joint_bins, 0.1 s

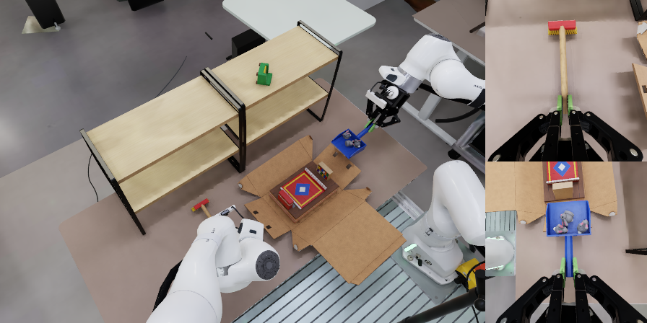R joints 61 -77 -67 -142 -37 102 -65, 376 -436 149, 1 54 -84, 100 -1 0, 15. L joints 103 23 -132 -161 93 149 -107, 378 186 26, 59 -2 -81, -3 -100 0, 12. Camera 9 392 1150, 44 -32 -84, -60 -80 0

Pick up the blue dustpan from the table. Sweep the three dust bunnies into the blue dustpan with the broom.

129 128 127 130 128 125 124 0 128 126 128 128 130 130 126 1
